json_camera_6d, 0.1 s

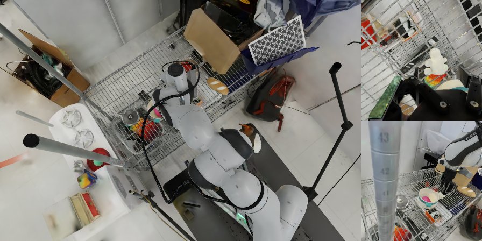R -19 -132 1314, 0 23 97, 4 97 -23, 75. Camera 1271, 0 -23 -97
{"arm": {"position": [-0.019, -0.132, 1.314], "rotation": [0.999, -0.039, 0.004, 0.039, 0.973, -0.229], "gripper": 0.075}}

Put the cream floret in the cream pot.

{"arm": {"position": [-0.021, -0.124, 1.340], "rotation": [0.999, -0.041, 0.007, 0.041, 0.972, -0.232], "gripper": 0.075}}
